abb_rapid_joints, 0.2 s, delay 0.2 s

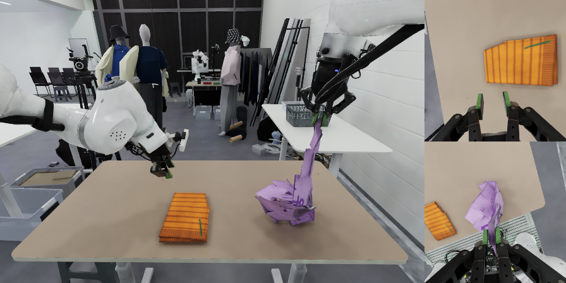R joints 41 -34 -19 -119 -13 94 46, 405 -323 379, 14 2 -99, -34 -94 -7, 12. L joints -27 -16 -5 -143 -4 152 66, 463 129 181, 34 -25 -91, -93 2 -36, 36. Camera -158 -32 563, 92 2 -40, 1 -100 -1
T_ROB_R: MoveAbsJ [40.6,-34.1,-18.8,-118.9,-12.8,94.2,45.7], vmax, fine, tool0;
T_ROB_R: g_MoveTo 11.6;
T_ROB_L: MoveAbsJ [-26.6,-16.2,-4.5,-142.8,-3.8,151.9,66.0], vmax, fine, tool0;
T_ROB_L: g_MoveTo 36.4;

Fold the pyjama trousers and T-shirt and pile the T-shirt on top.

T_ROB_R: MoveAbsJ [43.0,-28.8,-14.0,-105.5,-7.9,87.3,48.6], vmax, fine, tool0;
T_ROB_R: g_MoveTo 0.3;
T_ROB_L: MoveAbsJ [-25.5,-9.5,-2.0,-132.2,-4.7,143.2,68.5], vmax, fine, tool0;
T_ROB_L: g_MoveTo 36.0;
